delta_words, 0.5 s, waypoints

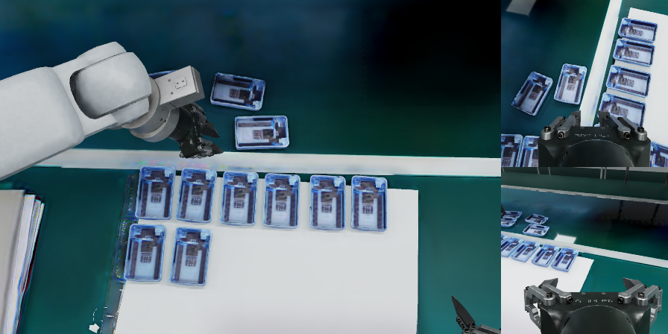R 338 840 130, -20 60 78, 97 1 25, 102. L -55 903 380, 41 90 14, 23 4 -97, 28. Camera 1020, 0 94 35, 100 0 0

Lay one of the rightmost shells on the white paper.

L right 54 down 66 away 33 tipnear 3 cw 11 tipleft 5 close 1
